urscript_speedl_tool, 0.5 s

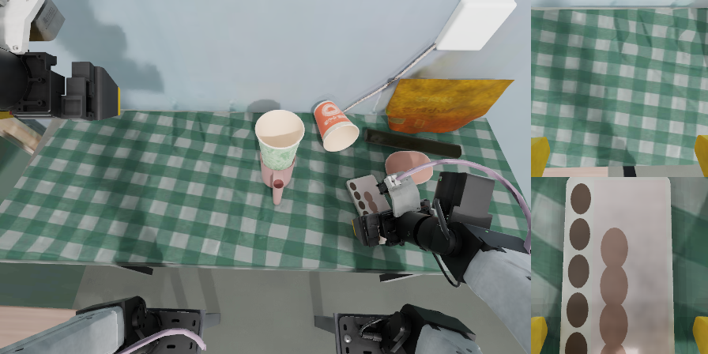R 252 529 176, -14 86 49, 96 1 27, 94. L -259 251 240, 3 88 47, 100 -2 -2, 94. Camera 549, 0 89 46, 100 0 0

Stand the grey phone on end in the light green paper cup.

speedl(in_tool([-0.002, 0.000, 0.002, 0.01, 0.01, 0.00]), a=5) # right
rq_move(0) # right
speedl(in_tool([0.000, 0.000, 0.000, 0.00, 0.00, 0.00]), a=5) # left
rq_move(0) # left
